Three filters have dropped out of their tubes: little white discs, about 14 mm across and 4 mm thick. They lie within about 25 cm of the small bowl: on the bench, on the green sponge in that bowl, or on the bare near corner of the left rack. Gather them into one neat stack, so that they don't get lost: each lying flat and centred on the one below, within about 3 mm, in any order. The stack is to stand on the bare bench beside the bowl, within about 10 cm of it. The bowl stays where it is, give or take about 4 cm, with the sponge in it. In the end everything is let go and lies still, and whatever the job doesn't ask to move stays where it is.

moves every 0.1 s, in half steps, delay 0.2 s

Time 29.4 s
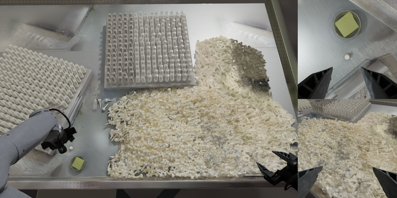C565 R615738295457558569586505550082e600690188 L412766316500600500413501450047e405644263

hold
hold
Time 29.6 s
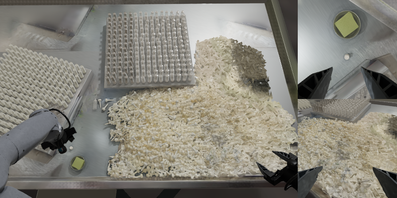C565 R615738295457558569586505550082e600690188 L412766316500600500413500450047e405644263

hold
hold
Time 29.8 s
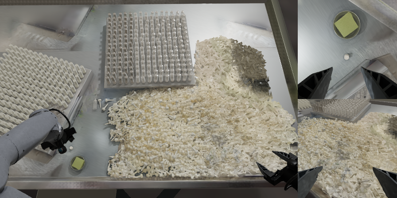C565 R615738295457558569586505550082e600690188 L412766316500600500413500450047e405644263

hold
hold
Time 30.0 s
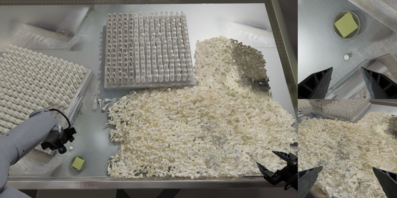C565 R615738295457558569586505550082e600690188 L412766316500600500413500450047e405644263

hold
hold
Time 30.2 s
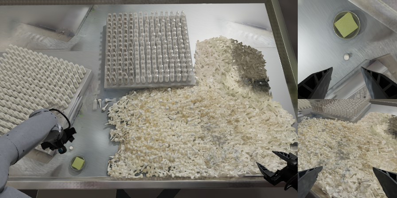C565 R615738295457558569586505550082e600690188 L412766316500600500413500450047e405644263

hold
hold
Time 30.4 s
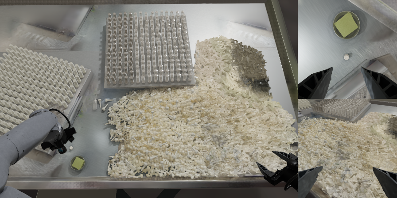C565 R615738295457558569586505550082e600690188 L412766316500600500413500450047e405644263

done
